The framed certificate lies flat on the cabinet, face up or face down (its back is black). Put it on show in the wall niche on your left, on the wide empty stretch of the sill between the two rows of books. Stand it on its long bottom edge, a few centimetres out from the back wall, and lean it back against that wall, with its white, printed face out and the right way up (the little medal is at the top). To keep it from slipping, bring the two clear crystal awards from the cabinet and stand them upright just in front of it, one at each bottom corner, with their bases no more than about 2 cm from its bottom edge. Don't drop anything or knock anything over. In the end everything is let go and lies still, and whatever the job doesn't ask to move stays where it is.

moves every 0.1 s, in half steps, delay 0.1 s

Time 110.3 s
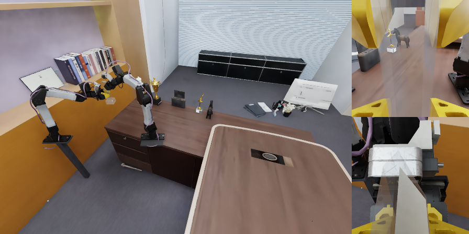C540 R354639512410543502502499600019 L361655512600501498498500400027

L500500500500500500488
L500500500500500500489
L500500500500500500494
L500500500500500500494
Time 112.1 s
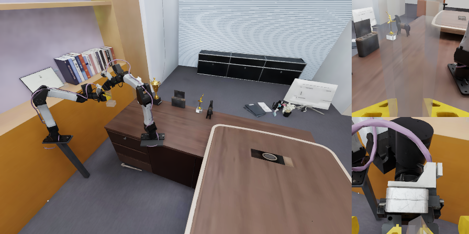C540 R353635512408539503501495600077 L361660513600506499500495400020

R501522502494502492500 L501474497507502493500
R498514504 L501492502
R497508507 L502500503
R519496504 L476496507500496500500
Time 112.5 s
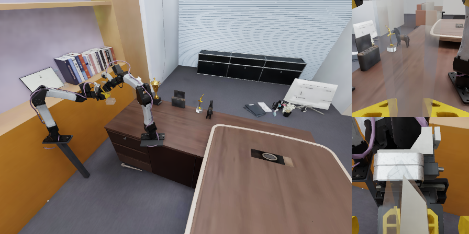C540 R354639511410543502501499600077 L361656512600501498498500400020

R543482502 L447492512
R561468497 L428490518500488500500
R574456491 L414498530497480502500
R576444479506492505500 L420510543493470505500
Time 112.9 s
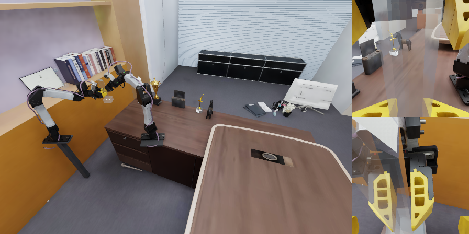C540 R359640514411546504505502600077 L354651513600498501501503400020

R574438473506490505500 L430524553490466507500
R571440473506490505500 L433534561487460509500
R572448470505490507500 L431542569484452509500
R573452469503488505500 L425544574482448510500
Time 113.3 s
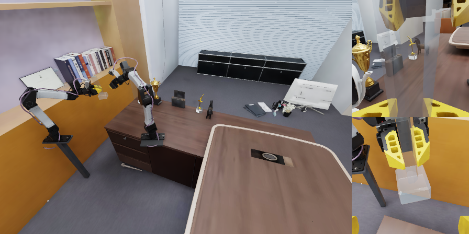C540 R370634515411546505506501600077 L343645519599495514515506401020

R573452469503488505500 L422544573482446510500
R549458469506488505500 L418544571483446507500
R525476466503486505500 L416544568483446507500
R507488468502488503500 L413548564483448507500
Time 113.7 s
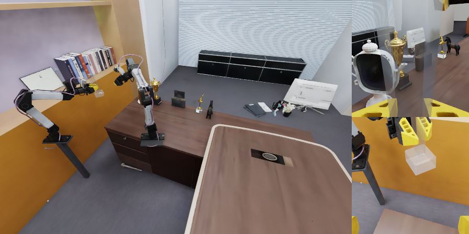C540 R380628515411545506507500600077 L332644527593495537537505407020

R503486473503490505500 L411548561483448507500
R501482477503492505500 L408548556485448506500
R502482479505492507500 L405548553485448506500
R504482481505492507500 L405548549486448505500
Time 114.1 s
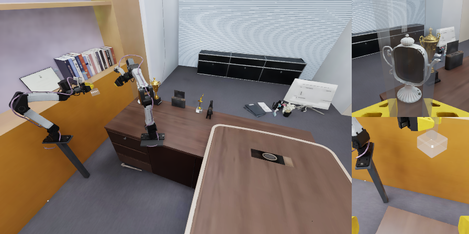C540 R381629514411545503505502600077 L319644534582495557557503418020

R503484486505494504500 L402548545485448503500
R502488492 L400550538485448503500
R501496497 L398552531485448503500
L397550527485448503500
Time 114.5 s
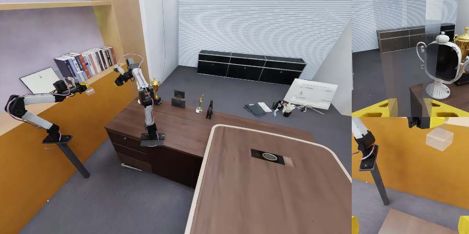C540 R381626511410543501501499600077 L305644538567495574574502433020

R499506503 L397550527485448503500
R498506504 L397552527485448503500
R499504506 L396552528487448502500
R499504506 L396556528485448503500
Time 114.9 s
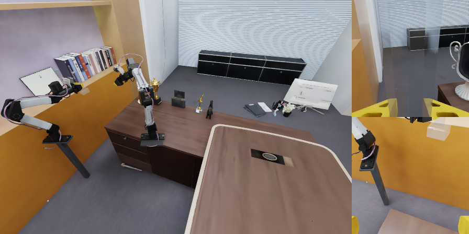C540 R381626511410543501501499600077 L291644539548495587587501452020

R501504504 L397554530485448503500
R498504504 L396552528487446502500
R498504504 L396550528487446502500
R498504504 L393550528488446501500
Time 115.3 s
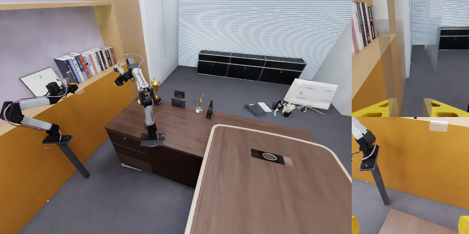C540 R381626511410543501501499600077 L277646542527496596596500473020

R499504506 L393546528488446501500
R499504506 L393546528488446501500
R499502503 L396544528490446500500
L396544533490446500500
